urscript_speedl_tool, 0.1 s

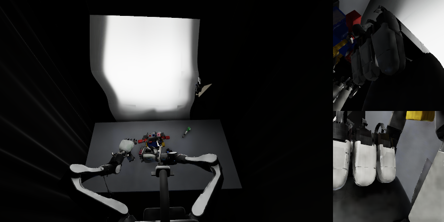R -121 1092 486, -32 69 65, 93 10 35, 36, tips 30 106 76, 33 44 81, 25 75 10, 40 75 -2, 55 74 -17. L -221 1095 474, 71 69 14, 8 -27 96, 90, tips 27 -133 72, 31 -16 78, 16 -73 11, 30 -72 -4, 44 -72 -18. Camera 1192, 2 79 62, 100 -3 0

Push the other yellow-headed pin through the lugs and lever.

speedl(in_tool([-0.039, -0.033, -0.045, 0.13, 0.10, -0.01]), a=5) # right
rq_move(141) # right
set_thumb([0.000, 0.000, 0.000]) # right
set_index([0.000, 0.000, 0.000]) # right
set_middle([0.000, 0.000, 0.000]) # right
set_ring([0.000, 0.000, 0.000]) # right
set_little([0.000, 0.000, 0.000]) # right
speedl(in_tool([0.000, 0.000, 0.000, 0.00, 0.00, 0.00]), a=5) # left
rq_move(0) # left
set_thumb([0.000, 0.000, 0.000]) # left
set_index([0.000, 0.000, 0.000]) # left
set_middle([0.000, 0.000, 0.000]) # left
set_ring([0.000, 0.000, 0.000]) # left
set_little([0.000, 0.000, 0.000]) # left
